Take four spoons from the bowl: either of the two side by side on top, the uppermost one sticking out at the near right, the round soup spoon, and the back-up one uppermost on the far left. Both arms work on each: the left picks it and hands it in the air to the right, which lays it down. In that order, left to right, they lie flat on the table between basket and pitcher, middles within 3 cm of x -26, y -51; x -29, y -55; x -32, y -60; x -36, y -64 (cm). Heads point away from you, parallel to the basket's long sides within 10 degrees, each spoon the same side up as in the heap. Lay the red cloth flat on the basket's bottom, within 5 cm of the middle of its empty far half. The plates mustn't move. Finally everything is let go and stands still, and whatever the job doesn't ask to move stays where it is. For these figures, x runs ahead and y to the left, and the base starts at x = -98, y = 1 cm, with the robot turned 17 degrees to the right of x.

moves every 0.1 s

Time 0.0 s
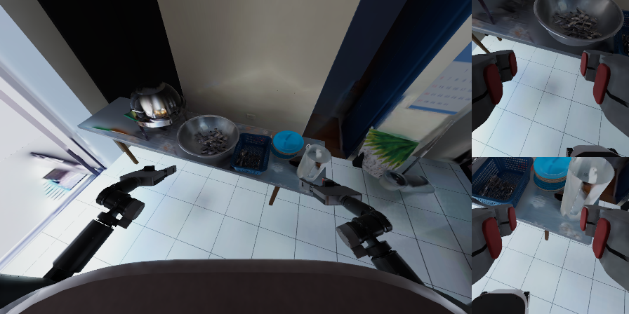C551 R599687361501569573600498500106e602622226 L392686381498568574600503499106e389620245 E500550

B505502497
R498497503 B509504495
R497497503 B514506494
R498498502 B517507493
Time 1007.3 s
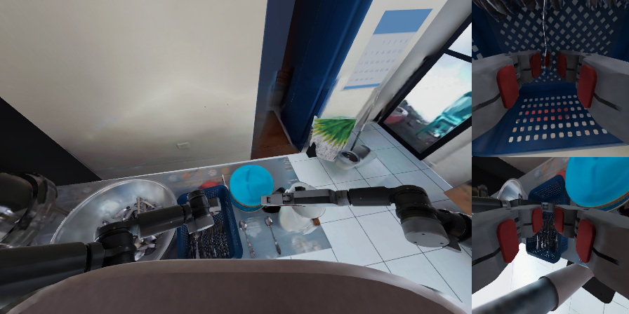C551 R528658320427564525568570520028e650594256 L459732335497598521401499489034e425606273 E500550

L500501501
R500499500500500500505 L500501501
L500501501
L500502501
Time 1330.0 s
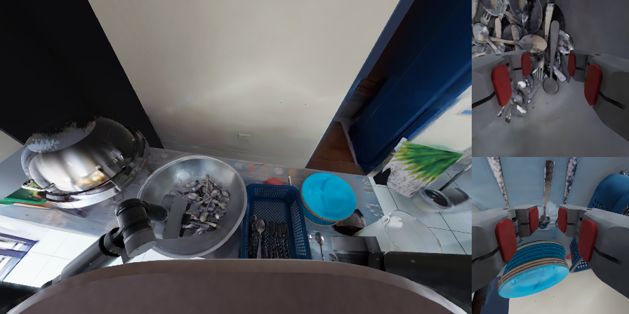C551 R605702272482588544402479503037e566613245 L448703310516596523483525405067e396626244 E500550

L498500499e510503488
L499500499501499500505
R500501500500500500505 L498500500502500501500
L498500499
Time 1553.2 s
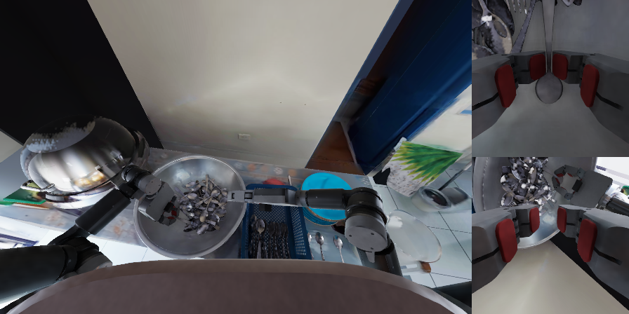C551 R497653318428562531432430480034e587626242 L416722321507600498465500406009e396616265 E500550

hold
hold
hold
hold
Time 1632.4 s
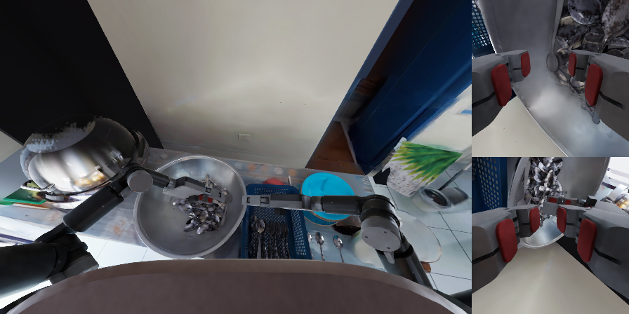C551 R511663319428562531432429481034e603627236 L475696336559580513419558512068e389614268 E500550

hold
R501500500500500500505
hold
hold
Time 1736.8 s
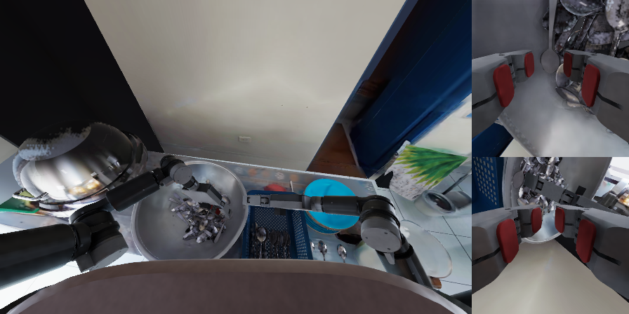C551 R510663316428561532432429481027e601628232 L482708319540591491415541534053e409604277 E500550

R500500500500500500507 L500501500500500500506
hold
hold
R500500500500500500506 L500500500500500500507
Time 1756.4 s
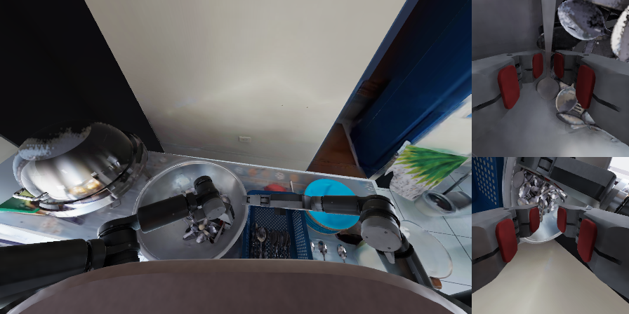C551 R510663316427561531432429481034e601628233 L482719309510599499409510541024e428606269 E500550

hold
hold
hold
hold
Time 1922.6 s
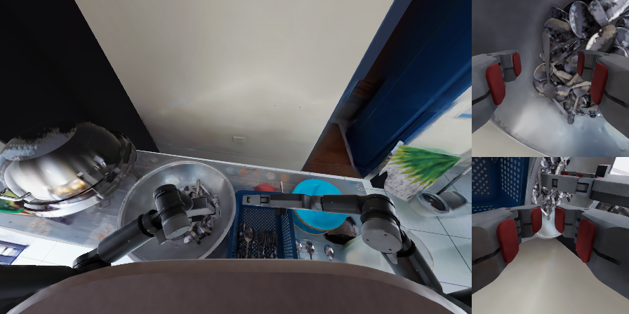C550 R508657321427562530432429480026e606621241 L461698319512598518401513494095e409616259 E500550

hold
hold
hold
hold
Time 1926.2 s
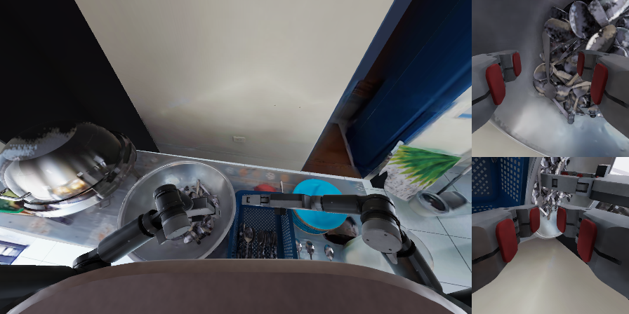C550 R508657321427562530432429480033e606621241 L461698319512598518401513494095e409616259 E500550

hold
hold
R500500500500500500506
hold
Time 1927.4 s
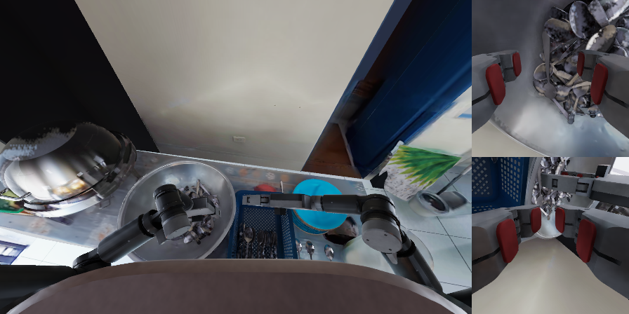C550 R508657321427562530432429480028e606621241 L461698319512598518401513494095e409616259 E500550

R500500500500500500505
hold
hold
hold
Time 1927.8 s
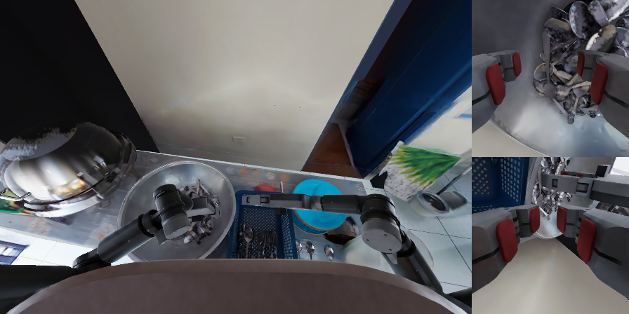C550 R508657321427562530432429480032e606621241 L461698319512598518401513494095e409616259 E500550

hold
hold
R500500500500500500506 L502505501498499499460
L503508502496498498460
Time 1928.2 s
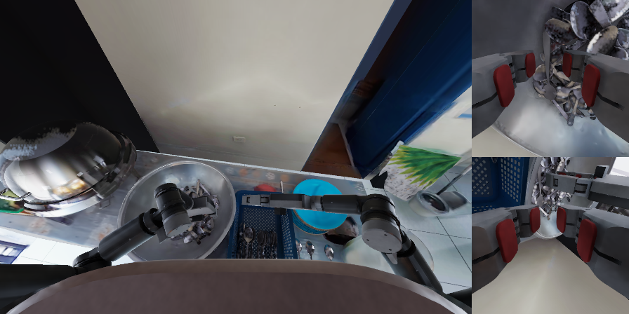C550 R508657321427562530432429480032e606621241 L461699319512598517401514493049e409616259 E500550

L503508503496498498480
R500500500500500500505 L503507503496498499479
L502507503496498499500e507496505
L502506503497499499500e505497504
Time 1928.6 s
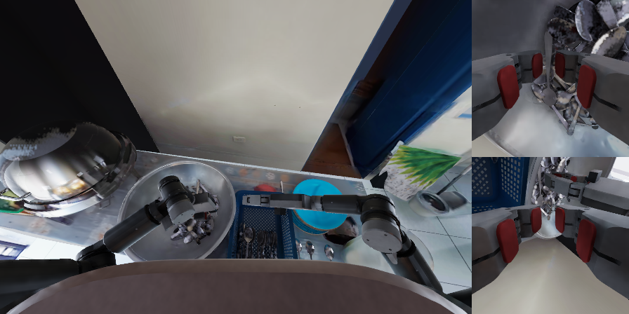C550 R508657321427562530432429480028e606621241 L462702320514598512402515489025e411614262 E500550

L503506502498499499506
R500500500500500500506 L502503502
L500503501498499499500
L501504501498499499507
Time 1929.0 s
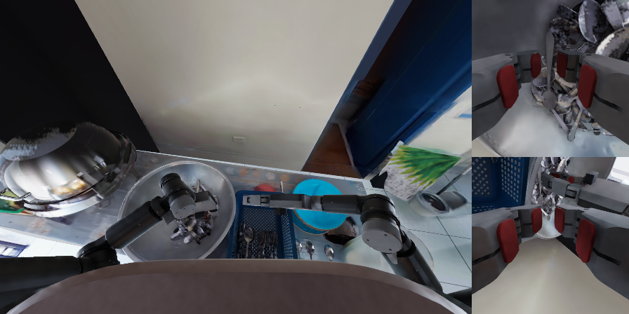C550 R508657321427562530432429480029e606621241 L463704321515598509402516487031e412613264 E500550

R500501500500500500506 L501504502498499500500
L501504501
L501503502499499499505e494497507
R500500500500500500506 L501503501499499499506e493497507
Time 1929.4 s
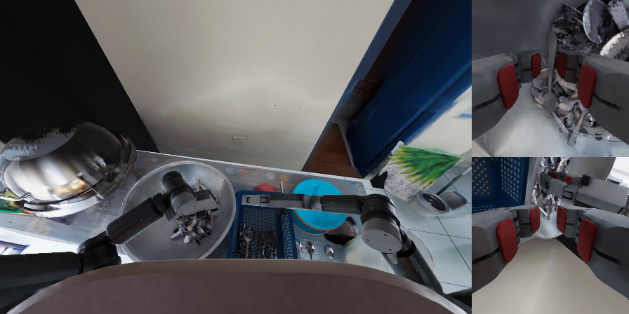C550 R508657321427562530432429480032e606621241 L464706321516598507403517485029e411611266 E500550

L499502501
L500502500
L500503500499500500507
R500500500500500500505 L500503500
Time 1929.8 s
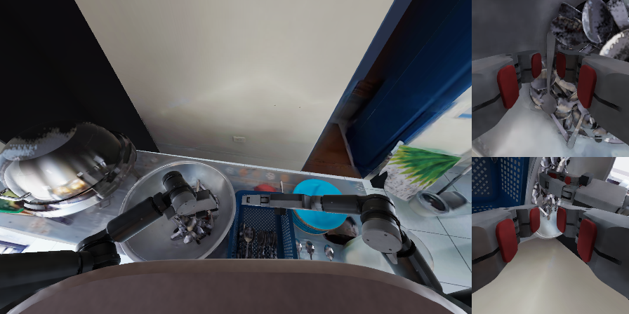C550 R508657321427562530432429480033e606621241 L464707321516599506403517485030e411611267 E500550

L500502501
L500502500500500500506
R500500500500500500507 L500502500
L500503500
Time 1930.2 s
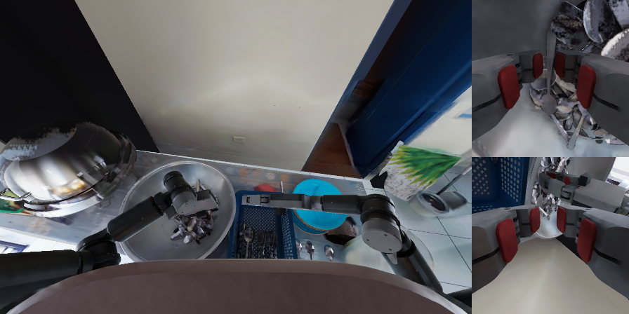C550 R508657321427562530432429480032e606621241 L464708321516599506403517484026e411611267 E500550

L500503500
L500502500500500500506
L500502500e496499503
L500503500e496499503
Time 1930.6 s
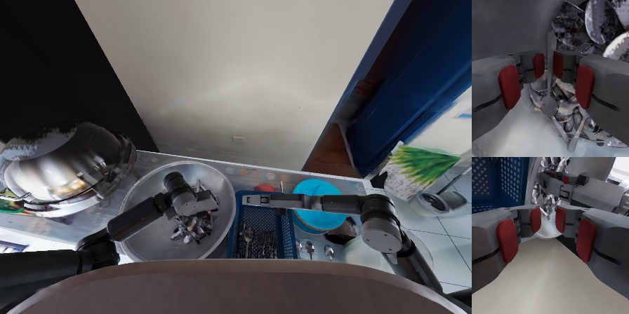C550 R508657321427562530432429480029e606621241 L464709321516598506403517484021e410611268 E500550

L499502500500500500506
R500500500500500500506
hold
hold
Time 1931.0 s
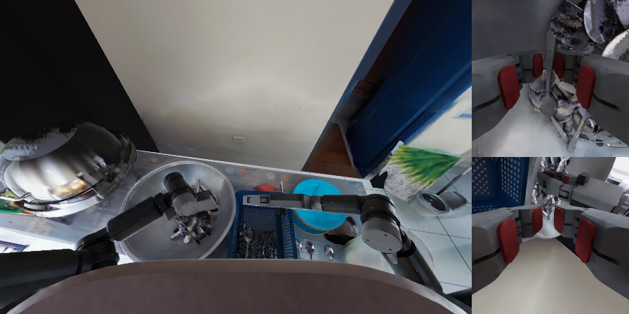C550 R508657321427562530432429480028e606621241 L464709321516599506403517484028e410611268 E500550

R500500500500500500506 L500500500500500500506
hold
hold
R500500500500500500506 L500500500500500500507
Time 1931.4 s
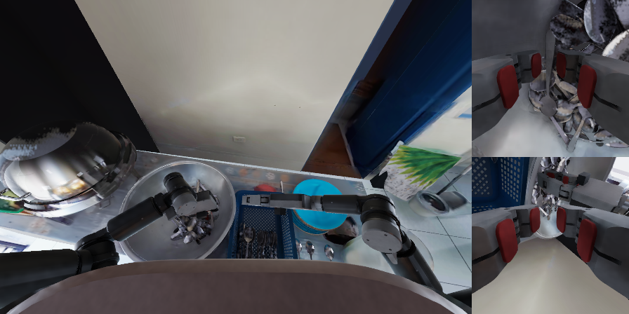C550 R508657321427562530432429480032e606621241 L464709321516599506403517484031e410611268 E500550

hold
hold
R500500500500500500505 L500500500500500500505
L500500501500500500505
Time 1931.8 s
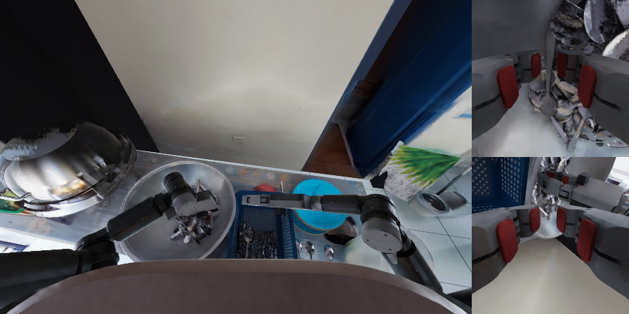C550 R508657321427562530432429480029e606621241 L464709321516599506403517484029e410611268 E500550

hold
hold
L500500500500500500508
hold
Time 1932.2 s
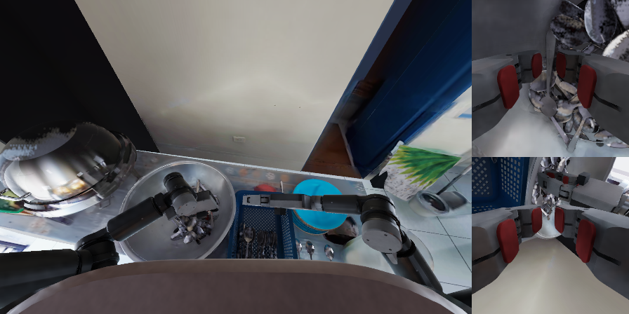C550 R508657321427562530432429480028e606621241 L464709321516599506403517484025e410611268 E500550

hold
L500500500500500500507
hold
hold
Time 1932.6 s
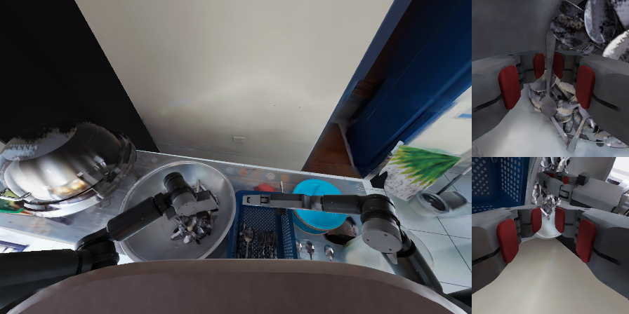C550 R508657321427562530432429480027e606621241 L464709321516599506403517484022e410611268 E500550

R500500500500500500505 L500500500500500500506
hold
hold
R500500500500500500505
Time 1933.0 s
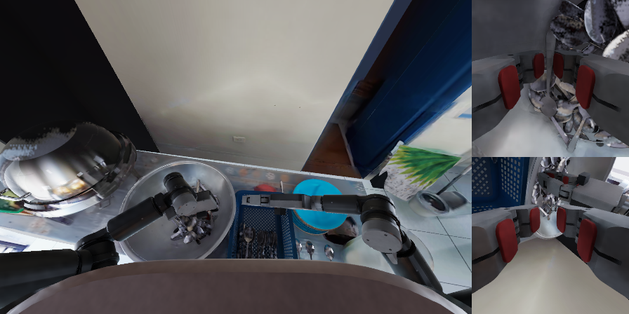C550 R508657321427562530432429480032e606621241 L464709321516599506403517484027e410611268 E500550

L500500500500500500507
hold
R500500500500500500505
L500500500500500500505
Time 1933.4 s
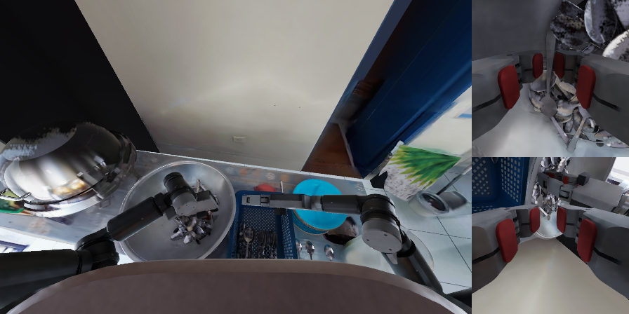C550 R508657321427562530432429480033e606621241 L464709321516599506403517484024e410611268 E500550

L500501500500500500506
hold
R500500500500500500505
L500500500500500500507
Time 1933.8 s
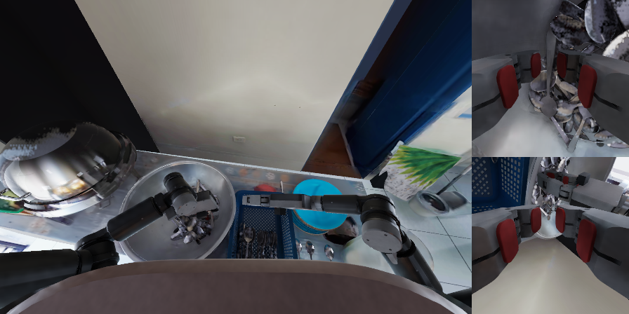C550 R508657321427562530432429480029e606621241 L464709321516598506403517484032e410611268 E500550

hold
R500500500500500500507
L500500500500500500505
L500500500500500500505
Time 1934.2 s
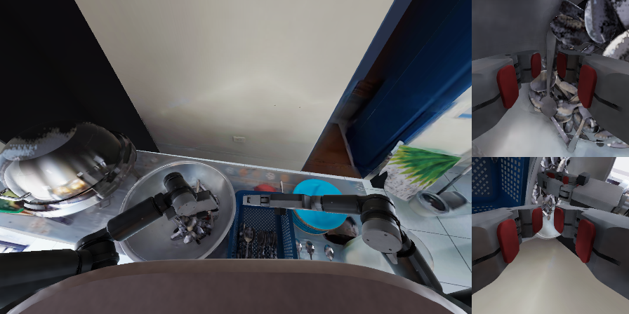C550 R508657321427562530432429480028e606621241 L464709321516598506403517484029e410611268 E500550

R500500500500500500506
hold
L500500500500500500508
R500500500500500500505
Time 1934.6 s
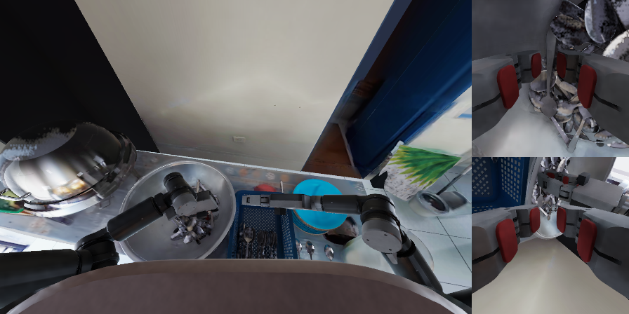C550 R508657321427562530432429480032e606621241 L464709321516598506403517484026e410611268 E500550

hold
L500500500500500500506
hold
hold
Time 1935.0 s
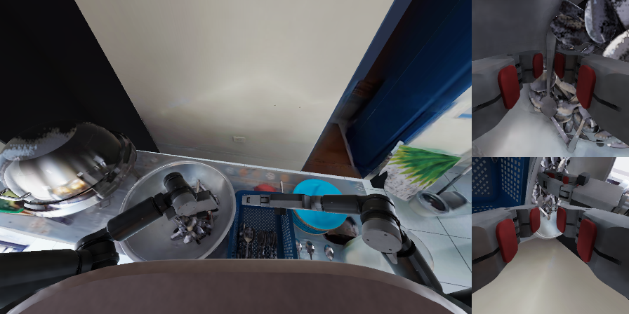C550 R508657321427562530432429480032e606621241 L464709321516598506403517484025e410611268 E500550

hold
L500500500500500500508
R500501500500500500505
hold
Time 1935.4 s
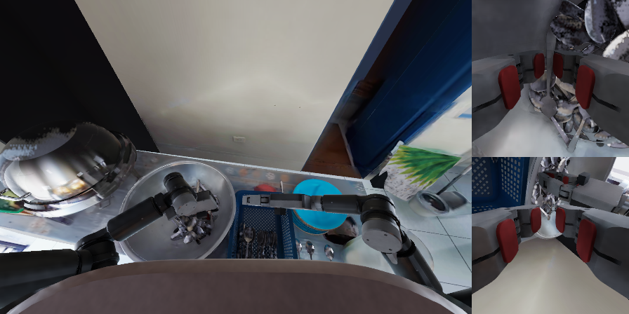C550 R508657321427562530432429480029e606621241 L464709321516598506403517484021e410611268 E500550

L500500500500500500506
R500500500500500500506
hold
hold
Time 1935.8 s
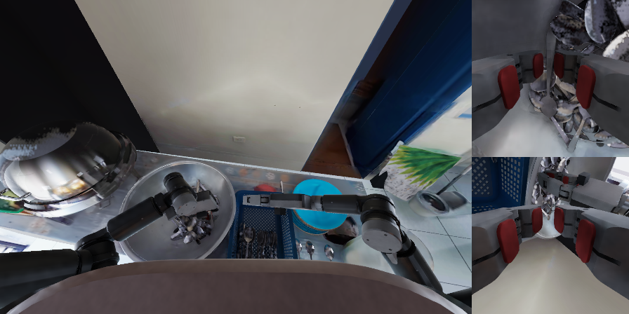C550 R508657321427562530432429480025e606621241 L464709321516598506403517484024e410611268 E500550

R500500500500500500506 L500500500500500500507
hold
hold
R500500500500500500505 L500500500500500500507
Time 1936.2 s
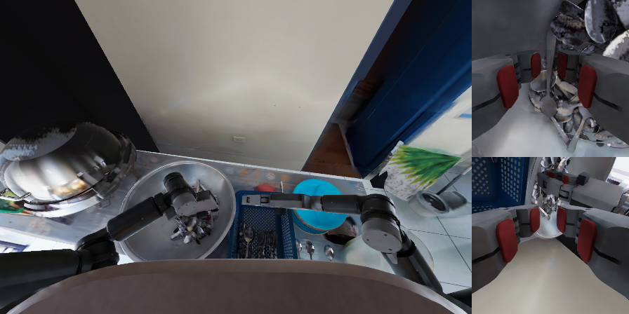C550 R508657321427562530432429480033e606621241 L464709321516598506403517484031e410611268 E500550

hold
hold
L500500500500500500505
L500501500500500500506
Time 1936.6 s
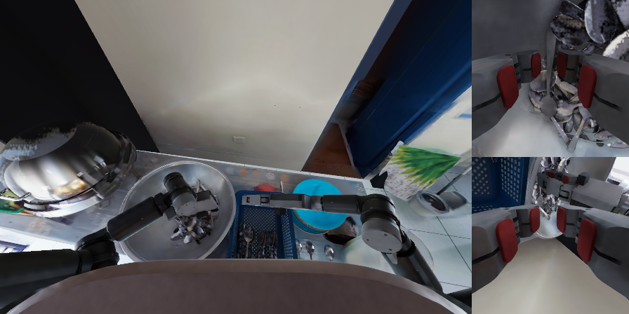C550 R508657321427562530432429480029e606621241 L464709321516598506403517484029e410611268 E500550

hold
hold
L500500500500500500507
hold
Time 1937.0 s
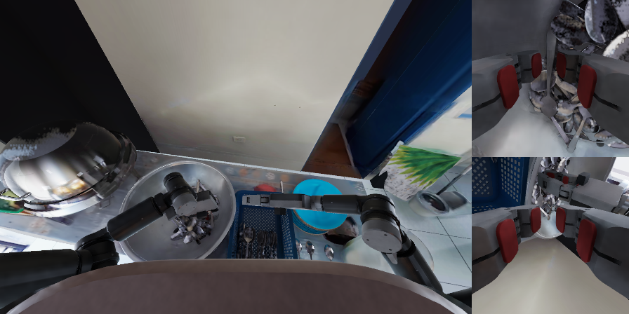C550 R508657321427562530432429480028e606621241 L464709321516598506403517484026e410611268 E500550

hold
R500501500500500500506 L500500500500500500505
hold
hold
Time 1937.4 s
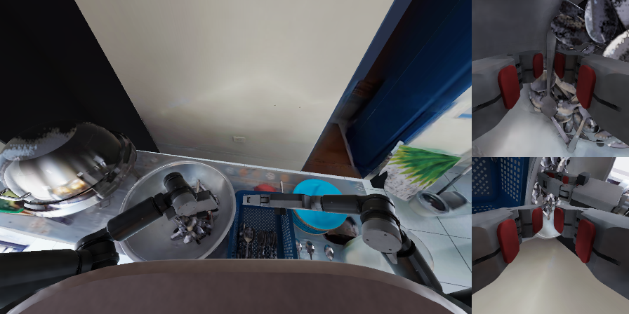C550 R508657321427562530432429480028e606621241 L464709321516598506403517484023e410611268 E500550

R500500500500500500506
L500500500500500500508
L500501500
R500500500500500500505 L500502500
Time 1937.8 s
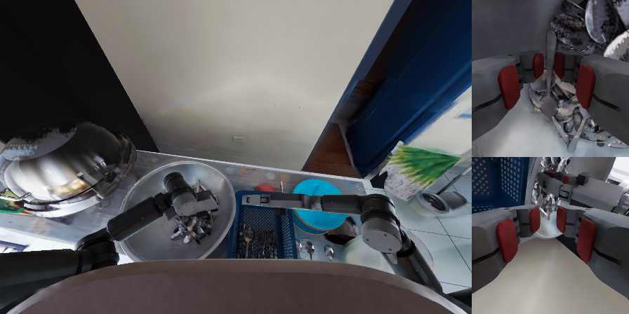C550 R508657321427562530432429480032e606621241 L464709321516598506403517484024e410611268 E500550

L500502500500500500505
L500502500500500500506
L500503500
L500503500
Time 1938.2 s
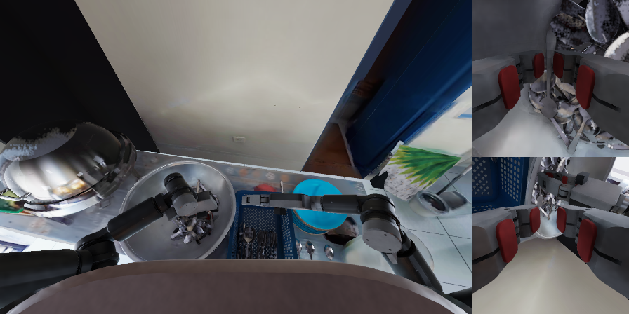C550 R508657321427562530432429480031e606621241 L464710321516598506403517484027e410611268 E500550

L500502500500501500507
L500502500
R500500500500500500506 L501502500
L501502500500500500505
